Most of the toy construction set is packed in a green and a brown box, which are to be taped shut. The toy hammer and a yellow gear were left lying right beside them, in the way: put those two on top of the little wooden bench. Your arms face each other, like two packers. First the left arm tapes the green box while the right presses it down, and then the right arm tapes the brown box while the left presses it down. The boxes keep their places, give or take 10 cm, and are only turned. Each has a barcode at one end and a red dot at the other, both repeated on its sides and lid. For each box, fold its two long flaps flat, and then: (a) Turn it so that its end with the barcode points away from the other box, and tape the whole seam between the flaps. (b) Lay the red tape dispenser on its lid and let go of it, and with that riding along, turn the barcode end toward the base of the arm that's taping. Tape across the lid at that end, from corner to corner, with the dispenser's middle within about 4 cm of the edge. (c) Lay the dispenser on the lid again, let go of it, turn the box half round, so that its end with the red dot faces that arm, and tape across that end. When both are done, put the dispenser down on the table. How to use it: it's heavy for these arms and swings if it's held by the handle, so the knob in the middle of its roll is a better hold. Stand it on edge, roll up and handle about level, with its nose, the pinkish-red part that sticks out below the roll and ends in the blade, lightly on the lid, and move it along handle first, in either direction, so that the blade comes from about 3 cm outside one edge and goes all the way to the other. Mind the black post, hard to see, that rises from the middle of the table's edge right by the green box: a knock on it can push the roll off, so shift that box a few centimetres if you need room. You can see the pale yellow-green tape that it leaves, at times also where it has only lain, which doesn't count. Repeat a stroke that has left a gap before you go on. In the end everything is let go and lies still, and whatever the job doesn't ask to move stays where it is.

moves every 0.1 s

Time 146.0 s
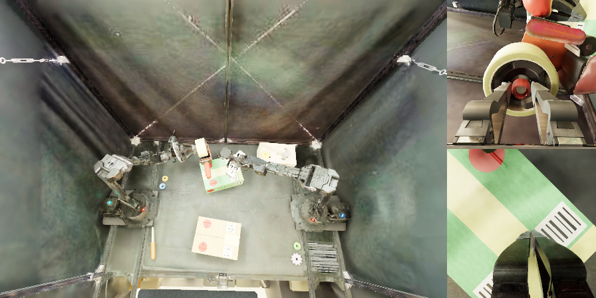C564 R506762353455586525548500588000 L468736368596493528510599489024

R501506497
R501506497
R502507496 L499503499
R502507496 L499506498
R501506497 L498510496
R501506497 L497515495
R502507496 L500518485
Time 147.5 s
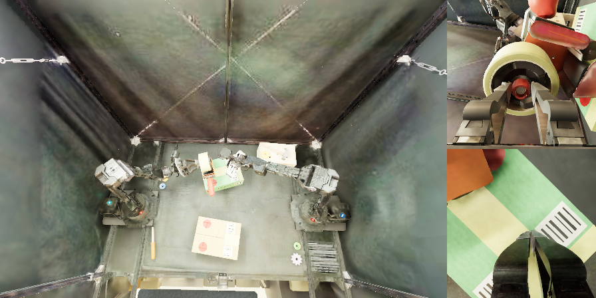C564 R506762353455586525548500588000 L473738346595490529513599492024

R502507496 L508511455497502503490
R501506497 L507511457497502503490
R501506497 L507510456497502503490
R502507496 L507510456497501503490
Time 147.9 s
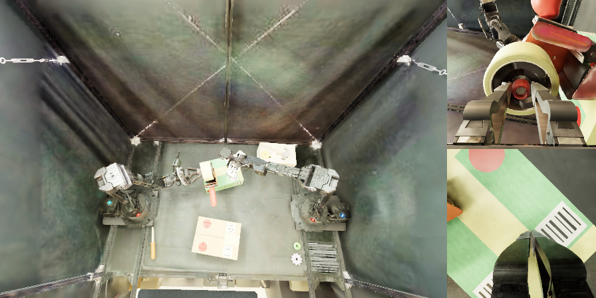C564 R506762353455586525548500588000 L477738333595490529513599491024

R502507496 L506509460498502503490
R501506497 L506508461498502504490
R501506497 L504507466499501504490
R502507496 L503506470499501503490
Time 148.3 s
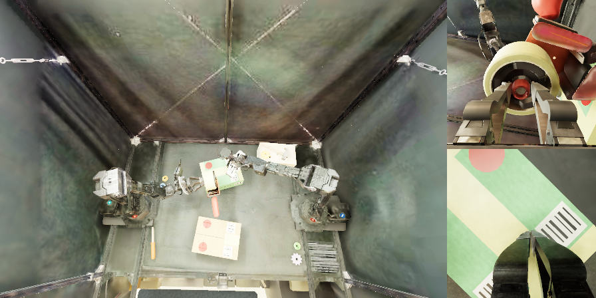C564 R506762353455586525548500588000 L480737322595491529513599490023

R502507496 L502506474499502503490
R501506497 L499508482499501503490
R501506497 L499508485500501503490
R502507496 L499507486
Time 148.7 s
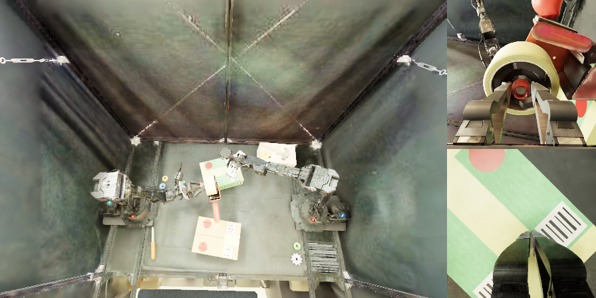C564 R506762353455586525548500588000 L481737317595491529512599489023

R502507496 L500507486500502503490
R501506497 L500507486500502503490
R501506497 L501506486
R502507496 L501506486
